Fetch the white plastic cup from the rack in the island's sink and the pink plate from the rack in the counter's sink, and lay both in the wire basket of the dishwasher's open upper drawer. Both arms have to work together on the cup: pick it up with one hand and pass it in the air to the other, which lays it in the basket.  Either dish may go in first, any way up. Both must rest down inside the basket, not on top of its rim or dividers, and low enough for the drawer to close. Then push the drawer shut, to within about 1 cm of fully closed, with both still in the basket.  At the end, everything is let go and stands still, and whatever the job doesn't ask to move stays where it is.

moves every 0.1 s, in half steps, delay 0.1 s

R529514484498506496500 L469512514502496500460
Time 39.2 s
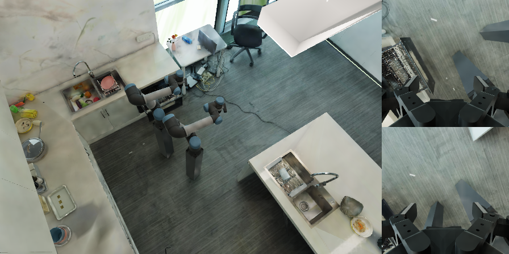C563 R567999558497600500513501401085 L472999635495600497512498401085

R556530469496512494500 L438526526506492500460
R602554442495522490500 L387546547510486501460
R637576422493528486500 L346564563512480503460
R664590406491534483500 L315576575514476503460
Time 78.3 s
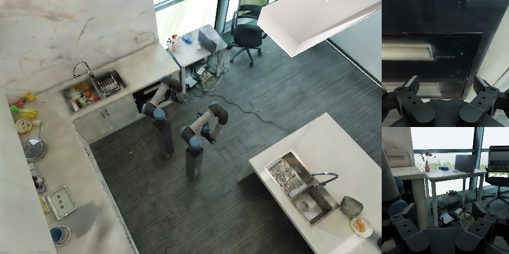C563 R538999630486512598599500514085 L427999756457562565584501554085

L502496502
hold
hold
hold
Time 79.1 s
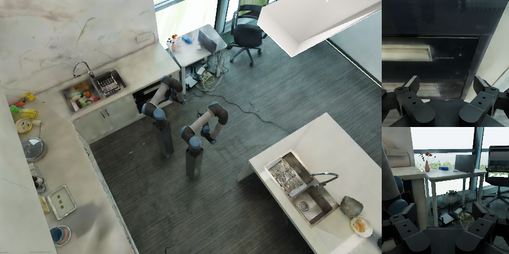C563 R538999630486512598599500514085 L428999757458562566584500554085

hold
hold
hold
hold
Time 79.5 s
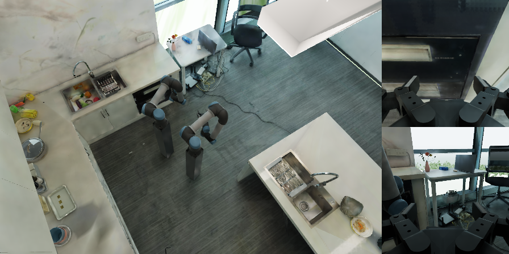C563 R538999630486512598599500514085 L428999757458562566584500554085

hold
hold
hold
hold
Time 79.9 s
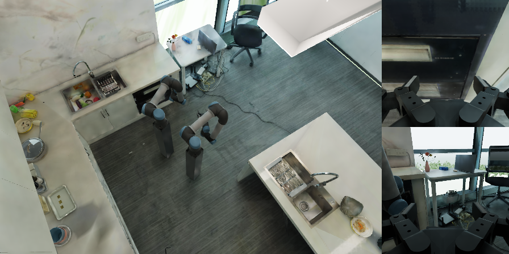C563 R538999630486512598599500514085 L427999757458562566584500554085

done
